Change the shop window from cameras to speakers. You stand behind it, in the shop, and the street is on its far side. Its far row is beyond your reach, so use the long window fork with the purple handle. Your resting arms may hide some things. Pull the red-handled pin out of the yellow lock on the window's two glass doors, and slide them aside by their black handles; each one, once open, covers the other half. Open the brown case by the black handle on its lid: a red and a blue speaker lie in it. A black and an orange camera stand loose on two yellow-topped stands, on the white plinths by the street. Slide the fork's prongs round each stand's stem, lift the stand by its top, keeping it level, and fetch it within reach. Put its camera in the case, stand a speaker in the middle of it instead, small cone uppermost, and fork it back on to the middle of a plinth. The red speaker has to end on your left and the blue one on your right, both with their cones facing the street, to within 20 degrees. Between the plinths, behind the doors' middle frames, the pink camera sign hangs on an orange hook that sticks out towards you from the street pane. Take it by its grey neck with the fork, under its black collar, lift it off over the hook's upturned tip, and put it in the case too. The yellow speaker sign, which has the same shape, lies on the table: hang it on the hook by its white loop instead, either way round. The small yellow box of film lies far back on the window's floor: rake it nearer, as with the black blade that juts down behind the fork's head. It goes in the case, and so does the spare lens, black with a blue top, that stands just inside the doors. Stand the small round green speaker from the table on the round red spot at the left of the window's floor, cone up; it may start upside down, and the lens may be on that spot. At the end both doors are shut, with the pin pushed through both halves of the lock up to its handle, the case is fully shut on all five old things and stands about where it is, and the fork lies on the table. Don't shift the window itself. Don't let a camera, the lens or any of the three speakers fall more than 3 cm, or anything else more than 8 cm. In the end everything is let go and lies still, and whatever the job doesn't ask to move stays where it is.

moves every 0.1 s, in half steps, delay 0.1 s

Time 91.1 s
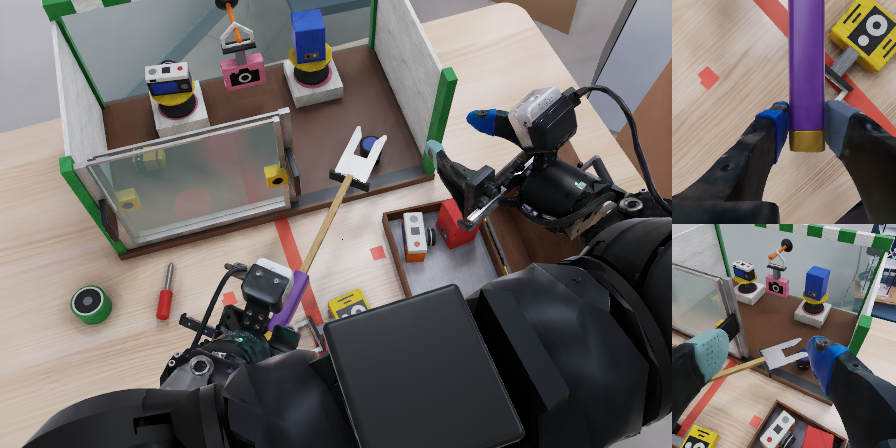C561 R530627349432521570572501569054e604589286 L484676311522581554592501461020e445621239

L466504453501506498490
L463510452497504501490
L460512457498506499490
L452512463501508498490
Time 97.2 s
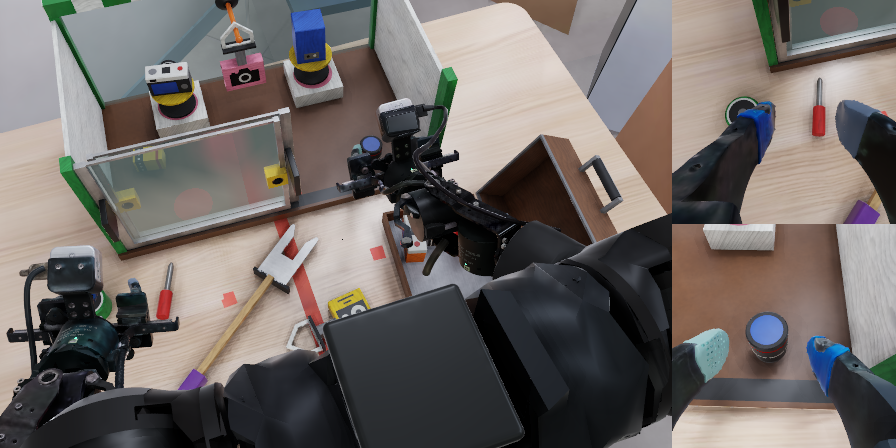C561 R516678381472551581595501532054e562628302 L438662322488558581599504512037e436607232

L487478540509484499500e520536514
L486478537511486500500
L484480530508488501500
L490490520504490500500
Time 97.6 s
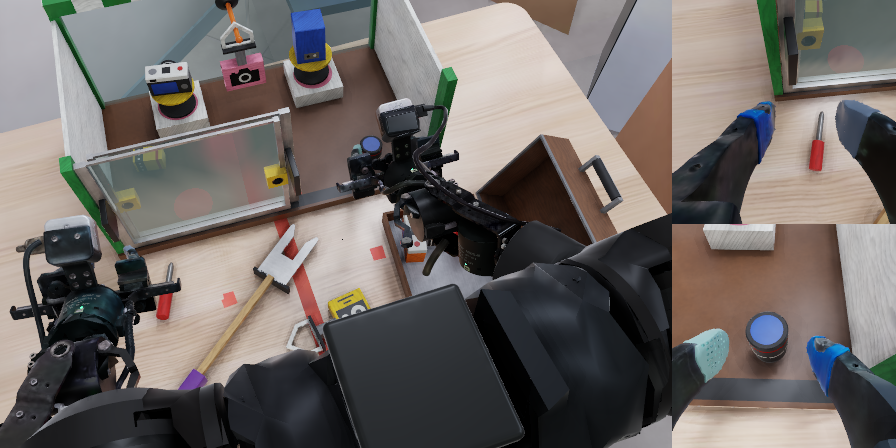C561 R516678381472551581595501532054e562628302 L437658329480553582597502522037e439613235

L494494517504494500500
L492498516504496500500
L492498516502496501500
L494498517502496501500
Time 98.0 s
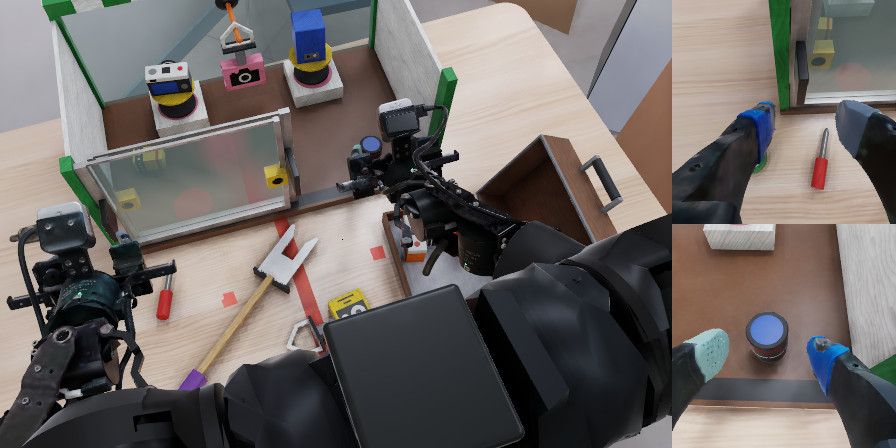C561 R515678381472551581595501532054e562628302 L435657332476551583596501527037e440616237

L496498518503496499500
L495500513502496501500
L495500507
hold
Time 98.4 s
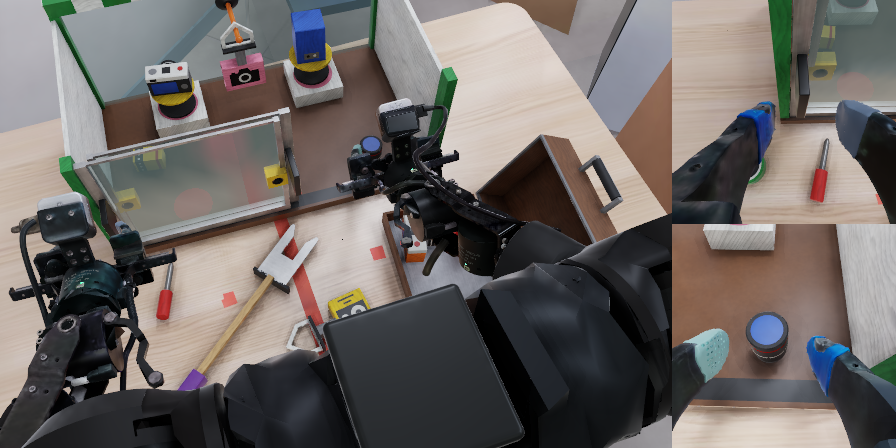C561 R515678381472551581595501532054e562628302 L434657335475550583596500529037e441618239

hold
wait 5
R495510509
R493520514
R490522515
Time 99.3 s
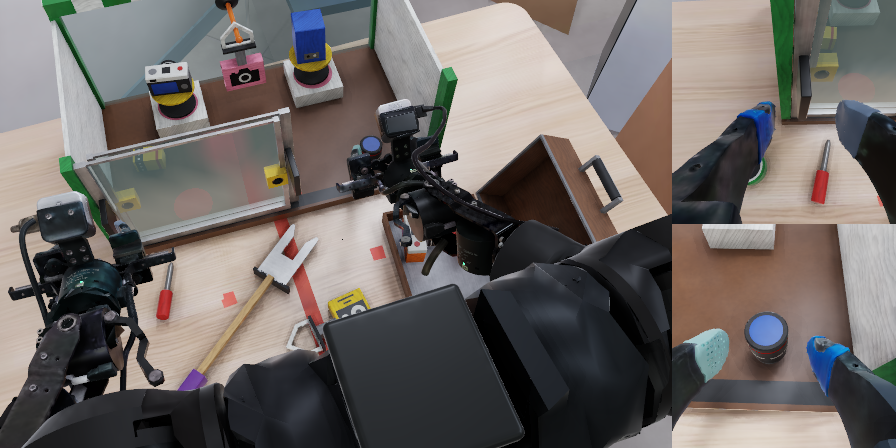C561 R515680382472551581595500532054e560628303 L434656335474549583596501529037e441618240

R491514512502500501500
R492510510
R495512509
R495512509
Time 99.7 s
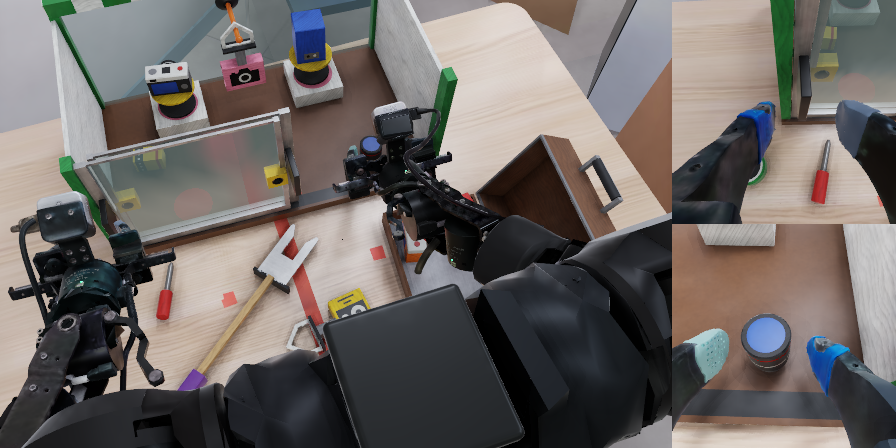C561 R514683384472550582595501532054e556628305 L434656335474549583596501529037e441618240

R495510509
R495510509
R495506507
R497500503
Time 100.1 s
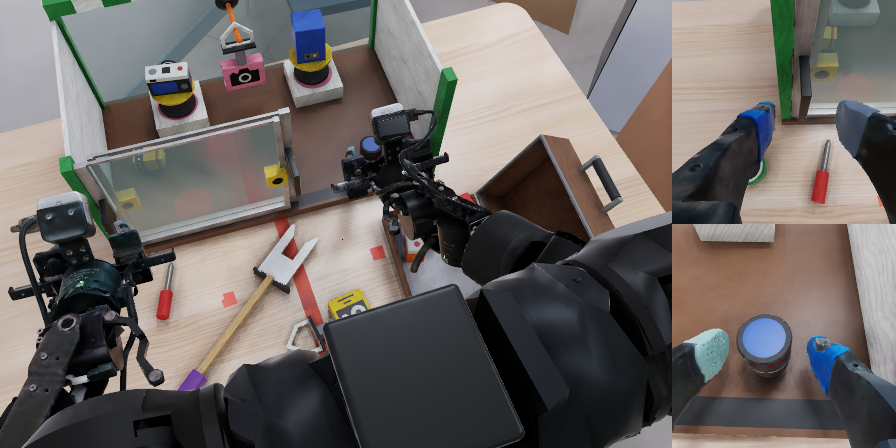C561 R514686386472550582595501532054e552627307 L434656335474549583596501529037e441618240

hold
R500500500501500498466
R502500501501500498466
R500500500500498500480
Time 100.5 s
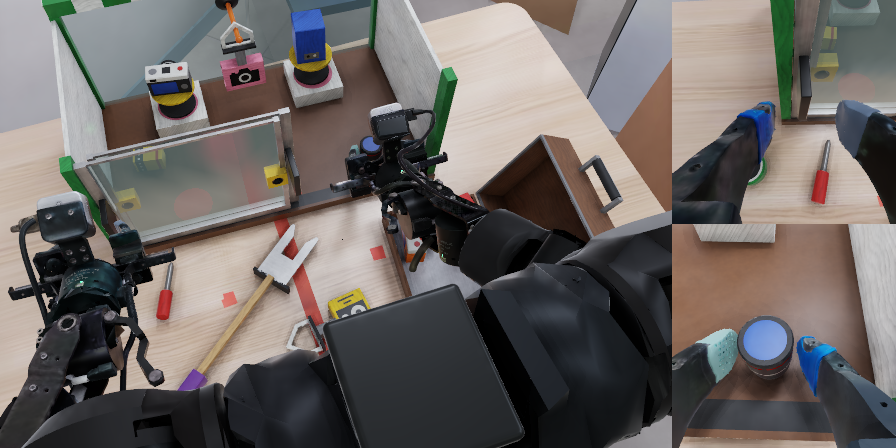C561 R513686386472550582595500532036e552627307 L434656335474549583596501529037e441618240

R499500502500500500489
R502500501500500500489
R502498501500500500489
R502500501
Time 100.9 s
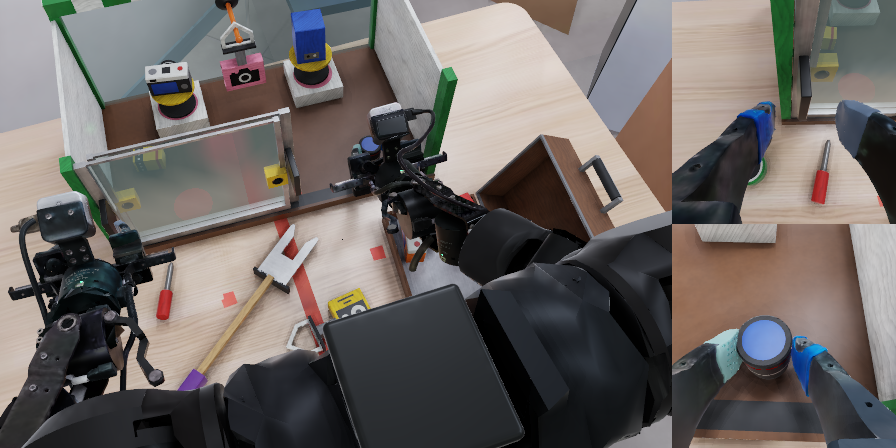C561 R513685386472550582595501533032e552627307 L434656335474549583596501529037e441618240

hold
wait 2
R503482499
R501462498
R505458493502496501490
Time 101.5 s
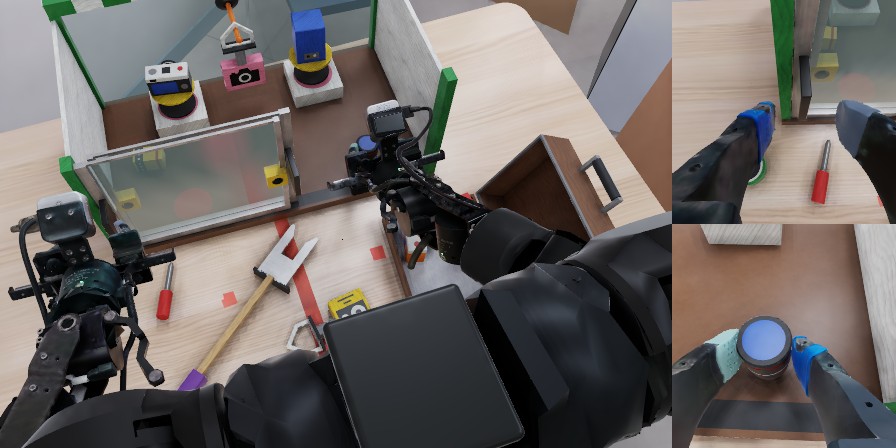C561 R512683386471550581594501533032e553627307 L434656335474549583596501529037e441618240

R510470485
R520480469501492498490
R520480458501486498490
R528486442499482497490
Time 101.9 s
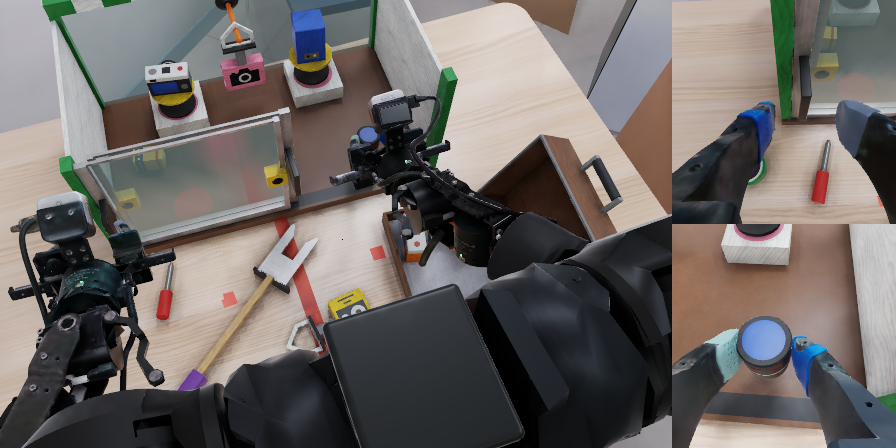C561 R512676382466549580593502538032e562627303 L434656335474549583596501529037e441618240

R532486433499478497490
R531490428499478497490
R534494427499478497490
R534496427498478499490
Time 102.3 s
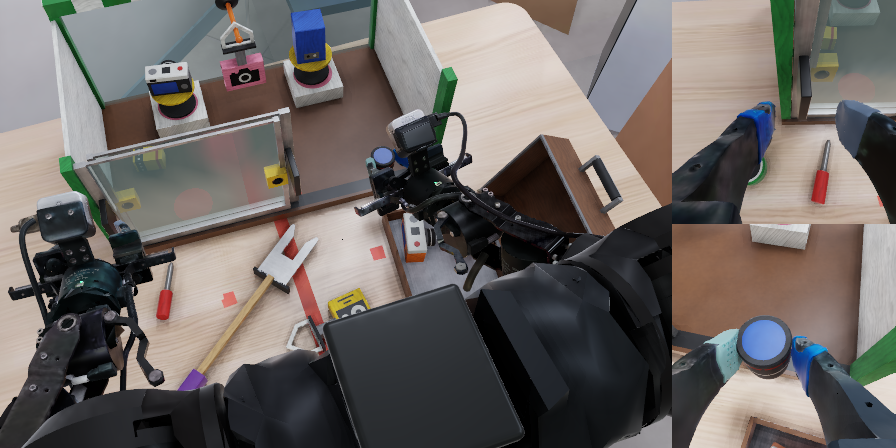C561 R517672370455549575586500551032e575625297 L434656335474549583596501529037e441618240

R536496426497478497490
R525500450497486497490
R523500451499484497490
R525496439500480500490
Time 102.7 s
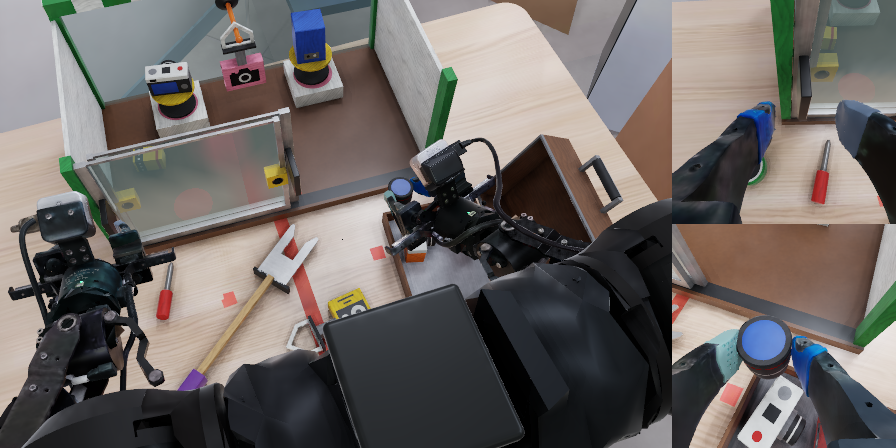C561 R522672358446550568579500562032e585619292 L434656335474549583596501529037e441618240

R532500426498478499490
R525504450497486497490
R525508452497484497490
R524506441500478500490
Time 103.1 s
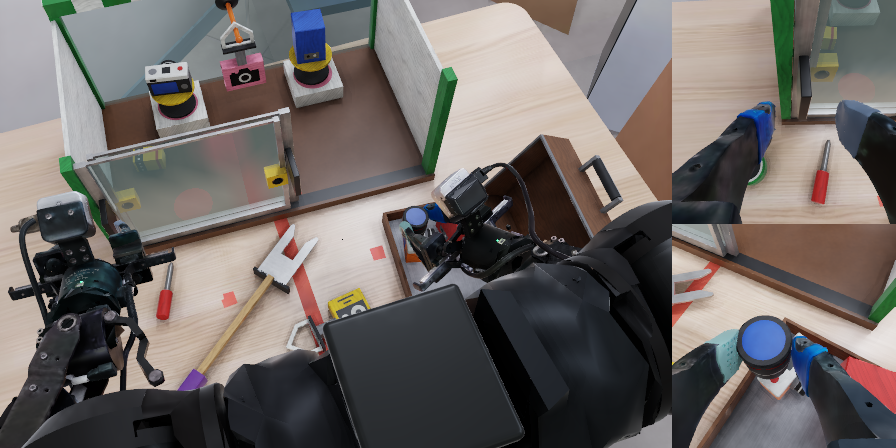C561 R526671347438550561570501571032e592613289 L434656335474549583596501529037e441618240

R528510436499478497490
R527522446497480497490
R521526456498482499490
R518522475499490497490
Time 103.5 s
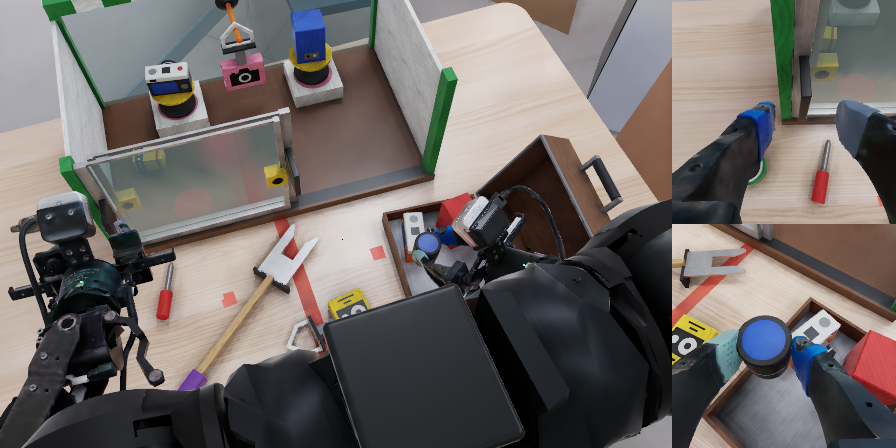C561 R530673338430549552559500581032e596608288 L434656335474549583596501529037e441618240

R512522485499492497490
R507524492500492500490
R508524495498494499490
R500516500
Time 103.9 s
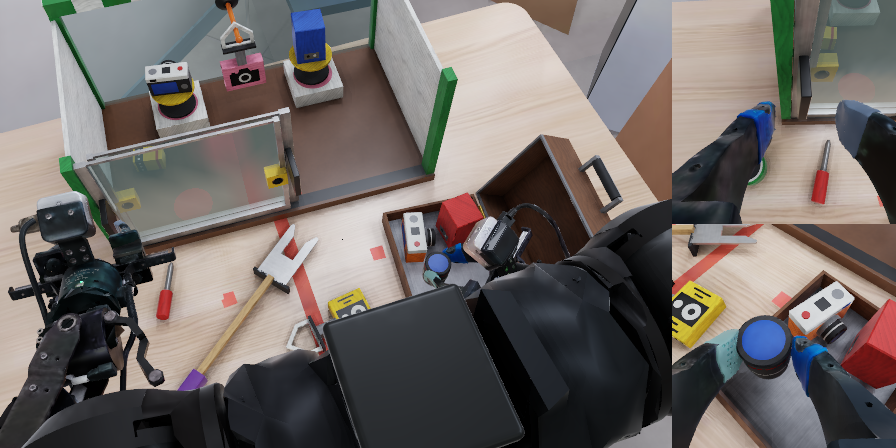C561 R533678334427551546554500584032e595609288 L434656335474549583596501529037e441618240

R499514504501498503490
R497514503501498503490
R499514504500498500490
R497514503
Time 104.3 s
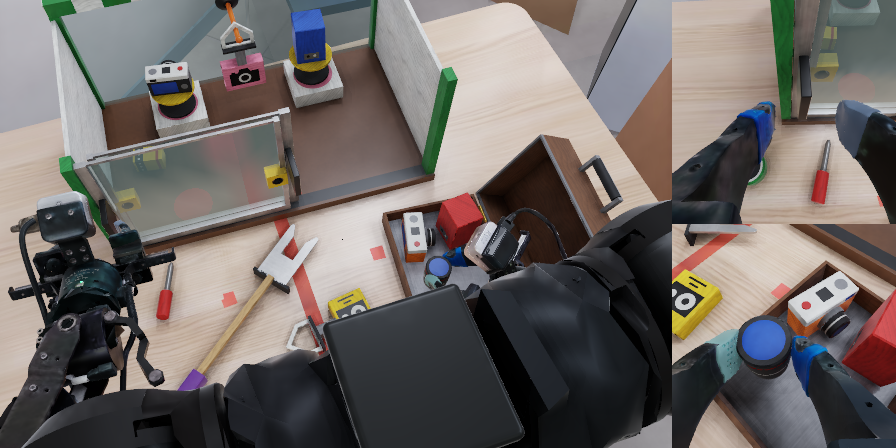C561 R533681334427551545552500585032e594611288 L434656335474549583596501529037e441618240

R497512503501498503490
R495506502
R496502500
R496498500
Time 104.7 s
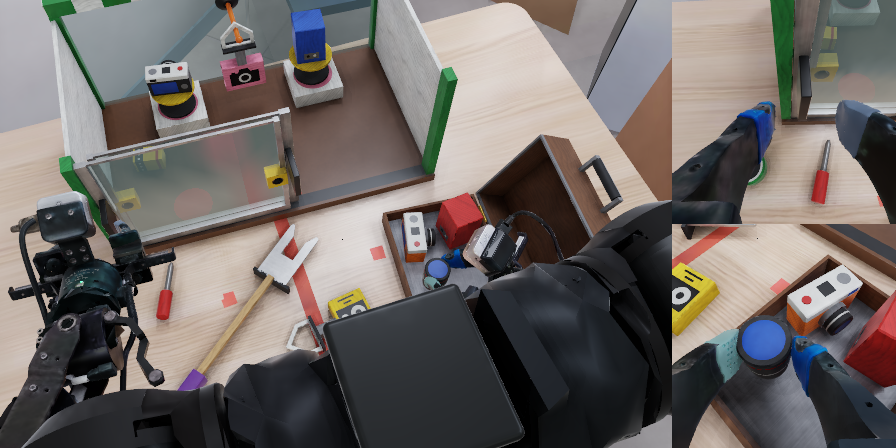C561 R533683335426550545551499586032e592612289 L434656335474549583596501529037e441618240

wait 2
R498508499
R498516499501498503490
R497518501
R497514503499500504490
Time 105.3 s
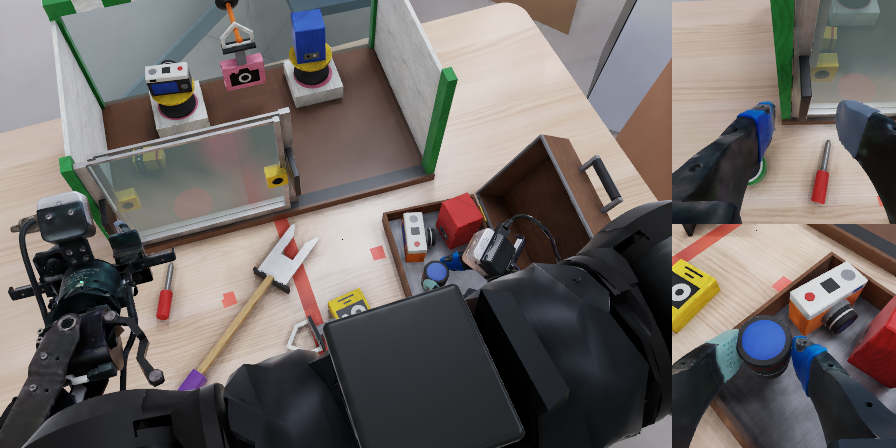C561 R533685335425549544551499586032e591614289 L434656335474549583596501529037e441618240

R497512503
R499514502
R497514501
R497510501
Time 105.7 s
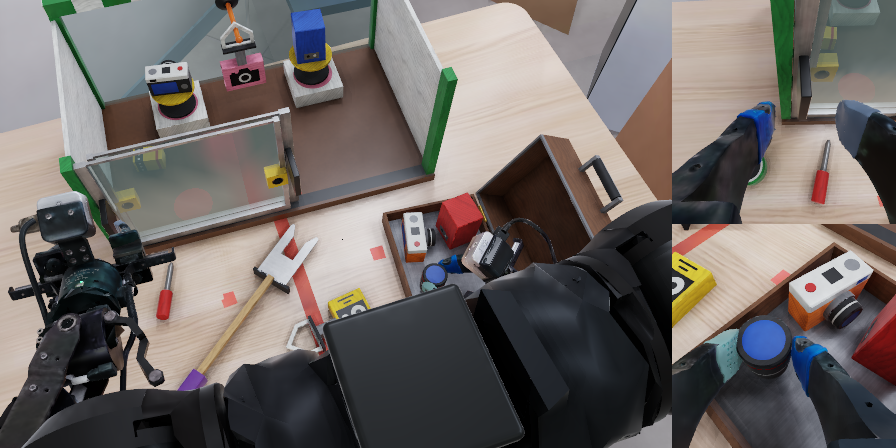C561 R533688335424549544550500586032e589616289 L434656335474549583596501529037e441618240

R497504501
hold
hold
hold
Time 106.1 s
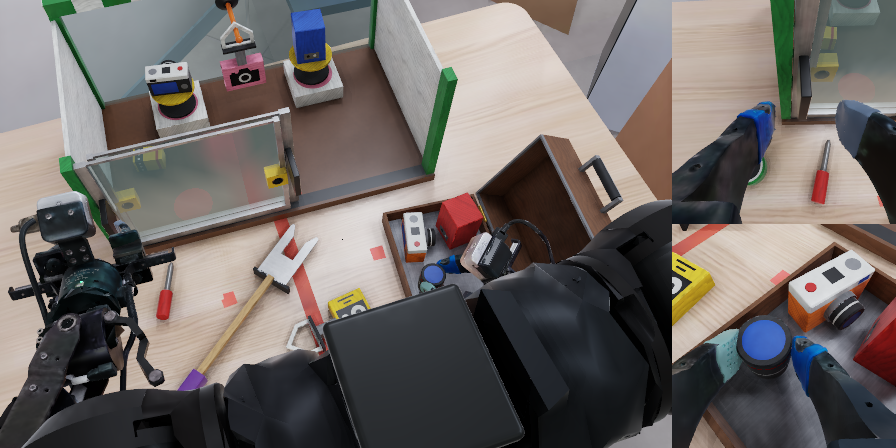C561 R532688335424548544551501586032e588617289 L434656335474549583596501529037e441618240

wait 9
R501502498501500498515
R501502498501500498515
R500498500502500501510
R500496504
